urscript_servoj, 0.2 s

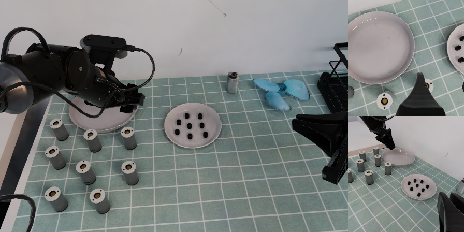R joints 2 76 -28 -70 -48 39, 313 -152 212, 66 70 -28, 74 -66 10, 5. L joints -15 102 -79 -1 35 2, 449 160 148, 53 -17 -83, -32 -95 0, 47. Camera 18 36 566, 67 3 -74, -1 -100 -5
servoj([0.0363, 1.3230, -0.4824, -1.2190, -0.8458, 0.6791]) # right
rq_move(242) # right
servoj([-0.2645, 1.7786, -1.3707, -0.0232, 0.6194, 0.0296]) # left
rq_move(134) # left

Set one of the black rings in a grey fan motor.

servoj([0.0561, 1.4222, -0.5299, -1.3538, -0.9404, 0.7780]) # right
rq_move(255) # right
servoj([-0.3469, 1.9695, -1.5209, -0.0046, 0.6282, -0.0015]) # left
rq_move(140) # left
